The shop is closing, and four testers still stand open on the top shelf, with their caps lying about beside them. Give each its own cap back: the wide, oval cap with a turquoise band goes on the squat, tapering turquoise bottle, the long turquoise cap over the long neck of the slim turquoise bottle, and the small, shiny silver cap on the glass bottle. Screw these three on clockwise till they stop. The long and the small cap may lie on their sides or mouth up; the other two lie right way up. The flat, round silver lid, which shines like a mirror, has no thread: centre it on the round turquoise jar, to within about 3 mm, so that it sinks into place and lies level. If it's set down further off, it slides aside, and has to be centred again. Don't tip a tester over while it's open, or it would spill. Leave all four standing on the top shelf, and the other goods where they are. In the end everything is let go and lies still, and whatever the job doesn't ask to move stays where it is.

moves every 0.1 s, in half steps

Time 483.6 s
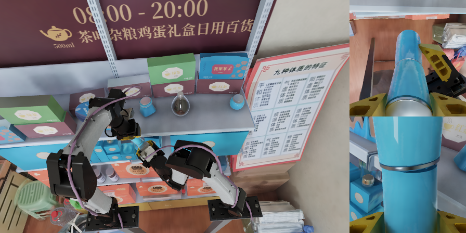C556 R458719356438509578574477563041 L453696354525597508597475500034

L498514498531634512500
L498514498531634512500
L498514498533634512500
L498514500533636512500
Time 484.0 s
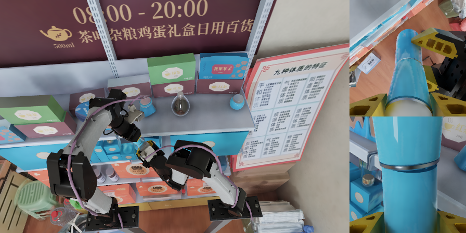C556 R458719356438510578575476562041 L453697354525596508579484441034

L498514500532638514500
L496514498534642514500
L496514498534644514500
L496516498534642514500
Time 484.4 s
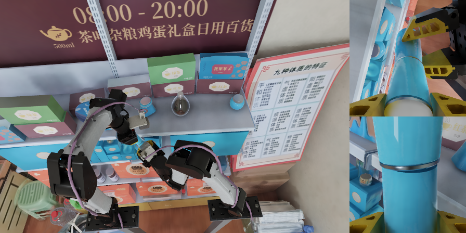C556 R459719356439510579575476561041 L452697354525597508530500404035

L496514499534642514500
L498514498535642512500
L500512498533642510500
L502510498523604507500
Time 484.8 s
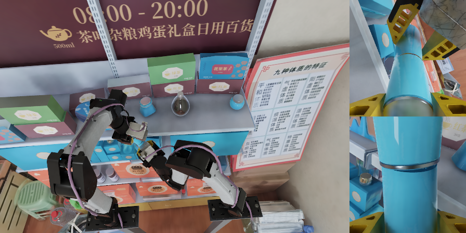C556 R459719356439510579575476561041 L452697355523597508468516406035

L503510494514570504500
L503510494506540501500
L503510494502524498500
L503508494500514498500
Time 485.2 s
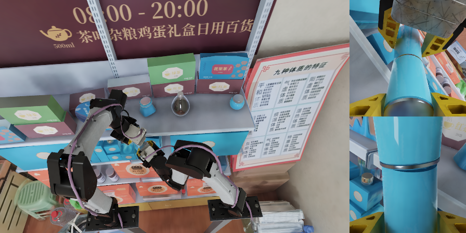C556 R458719356438510578574476562041 L452698355523597508450519415034

L503508494498510498500
R502496500 L502508496498506498500
R502494500 L502506496
R500494500 L502506496
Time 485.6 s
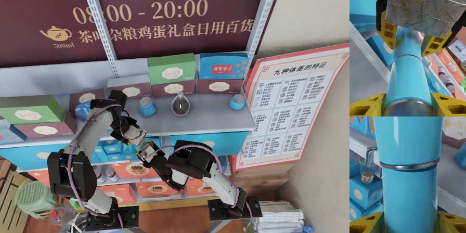C556 R458720356438511578574475562041 L452698355523597508446519418034

R500492502 L502504496
R500492502 L502502496
R500492502 L502502496
R498492500 L502502496
R498492502 L502502496
R500492502 L502502496
R500492502 L502502496
R500492502
R500492502
R500492502
R498492500
R498492500 L501496496498498500514
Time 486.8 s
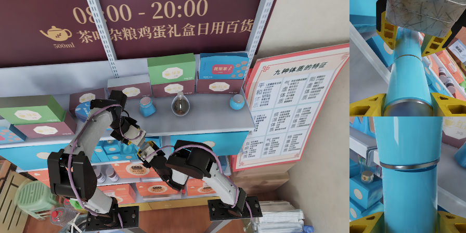C556 R458720356438511578574476562041 L452699354524597507446520418037

R500492502 L499492496498498500513
L488462498500498500507
R500512500 L479430503
R500516500497502494490 L477424503
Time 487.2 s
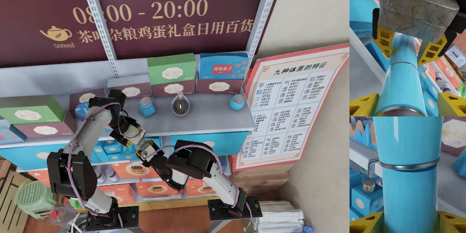C556 R458716356437506577575478563041 L452695353526596504447518417047

R502520500497502492490 L464438501503488504500
R504520501497502492490 L450462494498476504500
R504522501497502492490 L440470492496466503500
R506520503497502494490 L435468492495460505500
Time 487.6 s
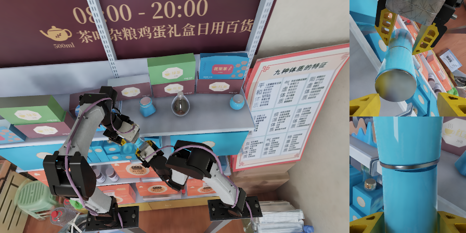C556 R457717355437507577574477563041 L446691351528596502457514411047

R527494508496506498490 L440466494497462506500
R547470512496506499490 L450464500501468506500
R566450517498508502490 L453464502505470507500
R552452517499506504490 L465466504507478507500
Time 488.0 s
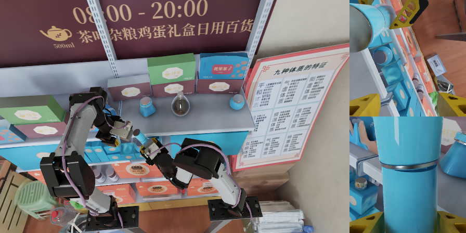C556 R464712358441508580577478559041 L440690349528596500472508404047

R549456514499504504490 L463466503507478507500
R551466509496502501490 L461464503507476507500
R565464510494502499490 L455462504507472507500
R549468508 L463466505509478507500
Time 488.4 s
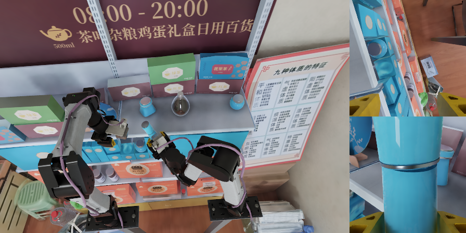C556 R474703361445506583581481555041 L435689348528596500484505401047

R549474512496500501490 L475468507511488507500
R553488515494498499490 L485470508511494507500
R568492521494500499490 L487470508513496508500
R552494517 L487470510513496508500
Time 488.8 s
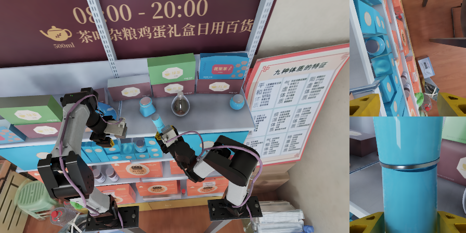C556 R484697365449505586584484551041 L435689348528596500486504401047

R548498518496498501490 L486472512515498508500
R550506522496498501490 L487476508513498508500
R565508528496498501490 L487484504509498507500
R552506523 L489494505503498506500
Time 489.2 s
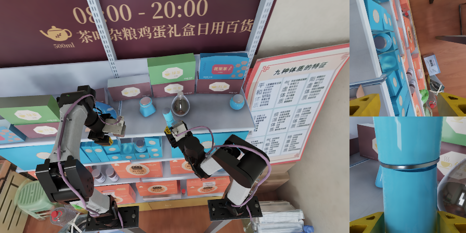C556 R495697371453505588587486547041 L434685349526596506487509401047

R546504520498496504490 L493500505
R546504522499496504490 L496504503
R557504529499496506490 L498506502
R548500522 L500504502
